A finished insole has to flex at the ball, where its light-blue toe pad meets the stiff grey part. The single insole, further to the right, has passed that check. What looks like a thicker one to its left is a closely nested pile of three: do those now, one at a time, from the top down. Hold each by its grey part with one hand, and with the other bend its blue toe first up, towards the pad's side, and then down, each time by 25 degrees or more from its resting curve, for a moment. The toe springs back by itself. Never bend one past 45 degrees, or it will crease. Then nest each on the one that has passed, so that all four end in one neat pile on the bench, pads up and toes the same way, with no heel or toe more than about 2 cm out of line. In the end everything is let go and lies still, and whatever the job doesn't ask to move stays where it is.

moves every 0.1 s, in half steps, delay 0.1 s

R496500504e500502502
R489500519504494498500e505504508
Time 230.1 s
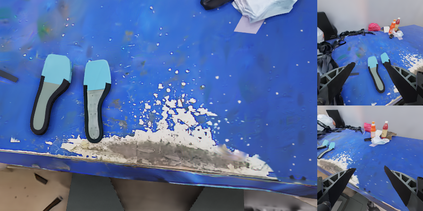C571 R603672284474559576595503530082e562652183 L408669326539557573588500453083e426659218

R477498540508488495500e509510519
R462496559510482493500e514514529
R447492576513476491500e517518539
R434486589519470487500e520520549
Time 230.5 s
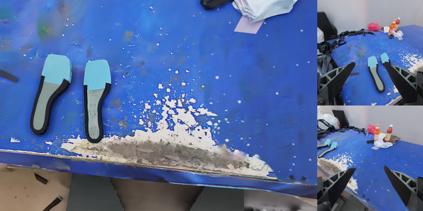C571 R597672292468556577592498539082e564654187 L408669326539557573588500453083e426659218

R421480600523466484500e522522557
R408472605525462482500e527520564
R394464608528458478500e529518572
R380456607530454476500e532514578
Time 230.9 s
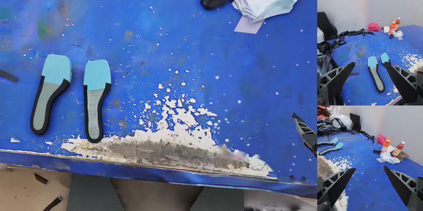C571 R581668312456548576578479559082e569657199 L408669326539557573588500453083e426659218

R367448600532450474500e534510584
R358444591536450471500e532504586
R351444577540448469500e532498586
R346446558540446467500e533490588
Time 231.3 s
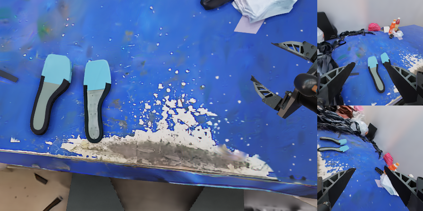C571 R554658332440541568547449572082e575659215 L408669326539557573588500453083e426659218

R349450541540446465500e535484588
R351460523539446463500e534478586
R358474507539446461500e532472582
R369488490537444461500e532466578
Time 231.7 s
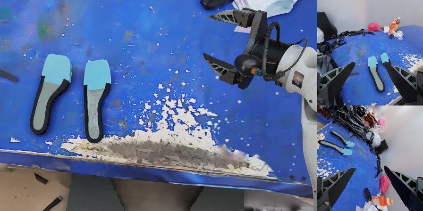C571 R524649339427541554503422563082e582655232 L408669326539557573588500453083e426659218

R384502479535446461500e531460572
R404516471533448461500e531458566
R421530462529450462500e529454560
R441542460525452464500e528454552
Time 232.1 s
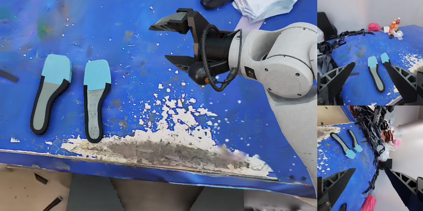C571 R502650334422551536461415535082e588648246 L408669326539557573588500453083e426659218

R461550459521456464500e525454546
R479556461517460465500e525454538
R493556462514464469500e522456532
R506554467510468471500e520460527
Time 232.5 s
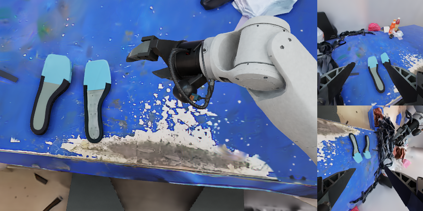C571 R494660325427565521434425506082e593639255 L408669326539557573588500453083e426659218

R514550471508472473500e518464521
R516542477506478479500e515470517
R519536481505482484500e513474511
R517528487503488486500e509482507
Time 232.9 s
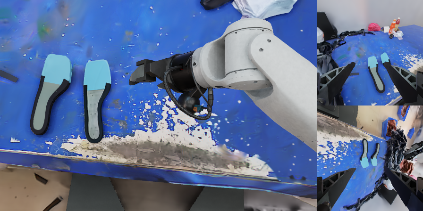C571 R496670319436576512423437489082e596632259 L408669326539557573588500453083e426659218

R510516493501494492500e504490506
R506506498e502496502
hold
hold
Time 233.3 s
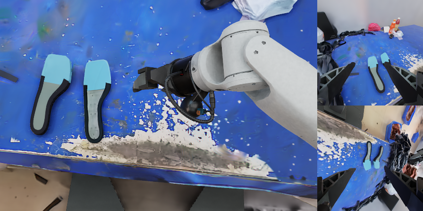C571 R498673318439579510421441485082e597630259 L408669326539557573588500453083e425659218

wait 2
L502498504e498500500
L505496512502500500500e494498500
L512492523506500500500e490496501
L516490533506500498500e484494503
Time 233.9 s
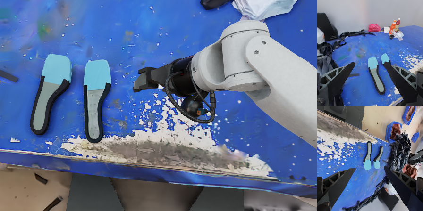C571 R498673318439579510421441485082e597630259 L409668328538555574589501454083e425659218

L523492540506502496500e476492506
L527492546506500496500e472488506
L534496550504500494500e468486506
L538502549502500494500e466484507
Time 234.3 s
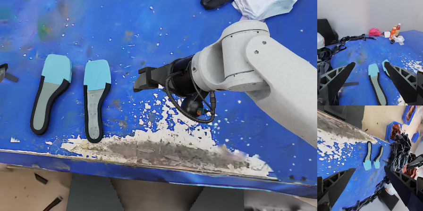C571 R498673318439579510421441485082e597630259 L413665337540550577589500454083e420657219

L538512547500496494500e464482507
L539522541495496492500e464480507
L541538533489496493500e462478507
L534552526483492493500e461476509
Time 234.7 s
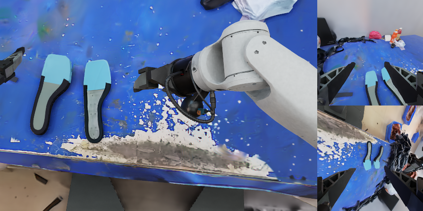C571 R498673318439579510421441485082e597630259 L421668347540548578590494458083e413653220

L531566514480490495500e462476507
L526578502476490498500e462474507
L521590490472490500500e465472509
L510598477470490504500e465472509
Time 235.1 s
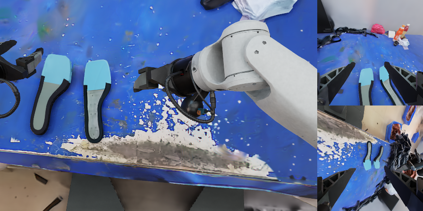C571 R498673318439579510421441485082e597630259 L426681350535558574593485467083e406649222

L503602464468490506500e468472506
L497602454467490508500e470474506
L490598445467490510500e473474508
L484588441469490512500e474476506
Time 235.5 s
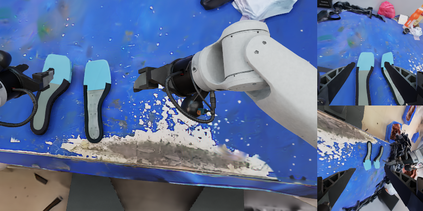C571 R498673318439579510421441485082e597630259 L426701342527574561596482479083e400643223

L479580439471492512500e478478506
L478568443475494512500e482480505
L478554451479496512500e486484505
L483538461485498509500e490488503
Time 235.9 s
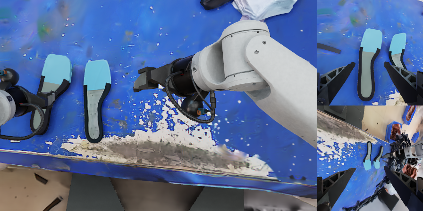C571 R498673318439579510421441485082e597630259 L422716331517587547598487488083e396639224

L490522477490498505500e494492500
L495508490e496496500
L498502496
hold
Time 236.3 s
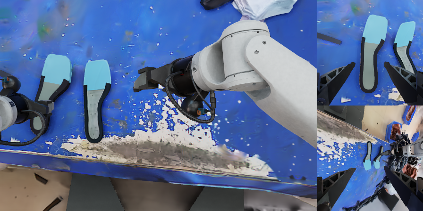C571 R498673318439579510421441485082e597630259 L421720327514590542599489490083e395638225

hold
hold
L500510500500500500482
L500518502502500500482
L502522500500500500490
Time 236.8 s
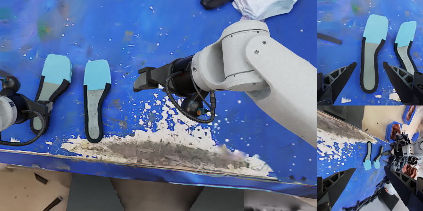C571 R498673318439579510421441485082e597630259 L420721327513590543599490490071e395638225

L504520498e491490515
L504514502e487486515
L498510500
L500506502502502502460
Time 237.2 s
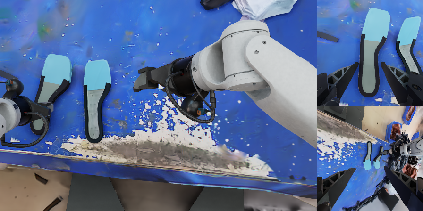C571 R498673318439579510421441485082e597630259 L421724327514590542599489490065e394637227

L500504500502500502460
L500502498500500500460
L500502498498500500460e492492507
L500498498498500500460e490488507
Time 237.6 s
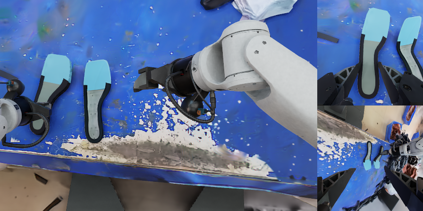C571 R498673318439579510421441485082e597630259 L421724327513589543599490490050e394637227

L500494500500500500460
L500482500
L500472500
L516468499502510498490
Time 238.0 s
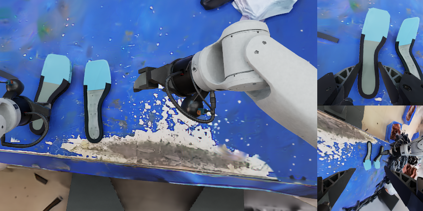C571 R498673318439579510421441485082e597630259 L421722327513589543599490490050e392634228

L536470493504520496490e473458510
L549466490506530494490e467448514
L555462486507536491490
L557458488507538491490
